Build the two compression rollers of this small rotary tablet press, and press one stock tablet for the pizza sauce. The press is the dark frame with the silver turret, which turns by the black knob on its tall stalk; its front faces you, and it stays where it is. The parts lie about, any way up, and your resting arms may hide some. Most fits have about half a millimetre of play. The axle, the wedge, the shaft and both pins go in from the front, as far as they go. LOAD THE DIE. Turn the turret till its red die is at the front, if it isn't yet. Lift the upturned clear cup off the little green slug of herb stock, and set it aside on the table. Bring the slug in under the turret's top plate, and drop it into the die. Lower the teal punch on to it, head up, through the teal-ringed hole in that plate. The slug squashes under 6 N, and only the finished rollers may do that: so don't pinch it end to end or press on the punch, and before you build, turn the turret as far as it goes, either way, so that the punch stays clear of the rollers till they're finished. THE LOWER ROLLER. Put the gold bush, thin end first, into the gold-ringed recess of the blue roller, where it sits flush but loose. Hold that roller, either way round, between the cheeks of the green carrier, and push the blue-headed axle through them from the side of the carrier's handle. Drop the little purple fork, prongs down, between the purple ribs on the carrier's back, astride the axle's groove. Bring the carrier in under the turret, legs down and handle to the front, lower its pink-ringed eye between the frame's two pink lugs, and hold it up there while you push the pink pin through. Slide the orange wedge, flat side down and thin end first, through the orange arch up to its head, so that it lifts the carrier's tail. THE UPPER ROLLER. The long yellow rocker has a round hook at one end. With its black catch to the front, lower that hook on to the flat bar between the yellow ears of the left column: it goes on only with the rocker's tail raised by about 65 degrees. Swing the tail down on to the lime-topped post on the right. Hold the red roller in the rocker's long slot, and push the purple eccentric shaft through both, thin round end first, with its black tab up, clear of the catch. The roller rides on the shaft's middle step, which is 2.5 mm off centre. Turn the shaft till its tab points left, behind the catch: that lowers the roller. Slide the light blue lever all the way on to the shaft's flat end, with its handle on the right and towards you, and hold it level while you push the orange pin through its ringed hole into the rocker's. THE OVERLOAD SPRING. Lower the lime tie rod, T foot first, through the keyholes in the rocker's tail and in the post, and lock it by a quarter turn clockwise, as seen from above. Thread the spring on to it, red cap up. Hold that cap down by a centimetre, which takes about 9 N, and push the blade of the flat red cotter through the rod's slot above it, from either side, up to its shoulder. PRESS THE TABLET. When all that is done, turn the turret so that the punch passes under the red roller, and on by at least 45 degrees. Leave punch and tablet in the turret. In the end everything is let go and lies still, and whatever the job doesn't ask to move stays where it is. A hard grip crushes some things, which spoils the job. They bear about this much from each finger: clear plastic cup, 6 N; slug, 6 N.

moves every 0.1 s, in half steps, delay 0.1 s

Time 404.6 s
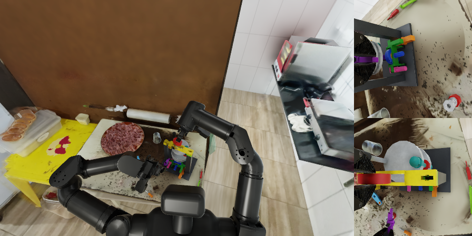C548 R509710399476596511458500409018e569639335 L487739370528584546415499553009e391678322

L521478515498496500492
L514484511
L512486511500496500492
L514486511498494501492
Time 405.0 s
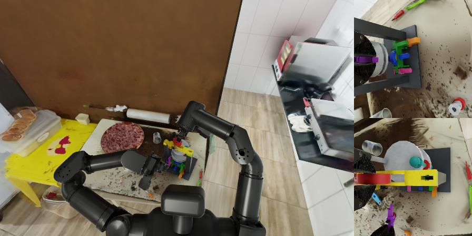C548 R509710399476596511458500409018e569639335 L490736372526585546414499551009e394675326

L515484514
L513484513500496500492
L512486511498496500492
L512488509498496501492
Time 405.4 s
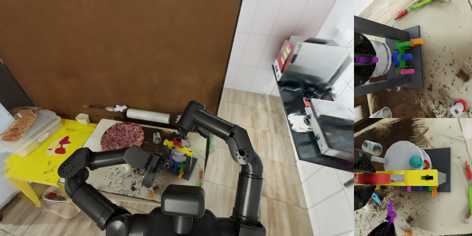C548 R509710399476596511458500409018e569639335 L493734374524586545412500548009e397673329

L510488510
L510488509
L506488508500498500492
L506490508
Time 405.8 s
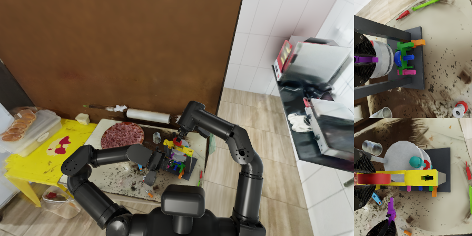C548 R509710399476596511458500409018e569639335 L495733375523587544411500546009e400672332

L506490508500496500492
L507490506
L507492506
L505492505
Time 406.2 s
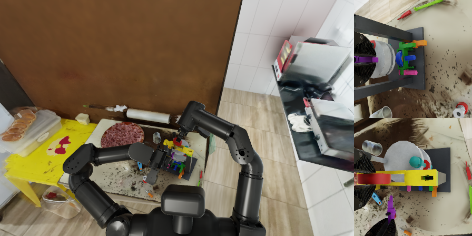C548 R509710399476596511458500409018e569639335 L496732376522587544411500545009e401671333

L505492505500498500492
L505492505
L505492503
L505492503500498500492
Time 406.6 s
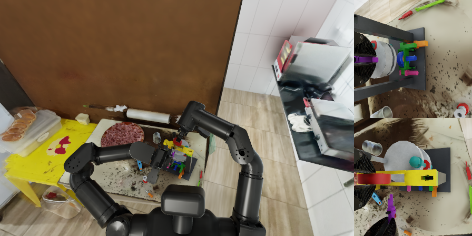C548 R509710399476596511458500409018e569639335 L497731377521587544410500544009e402670334

L505492505
L505492505
L505492505500498500492
L505492505
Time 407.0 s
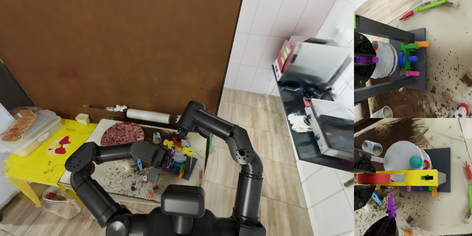C548 R509710399476596511458500409018e569639335 L497730377521588543410500543009e403670335

L505492505
L505492503500500500492
L503494503
L501496502
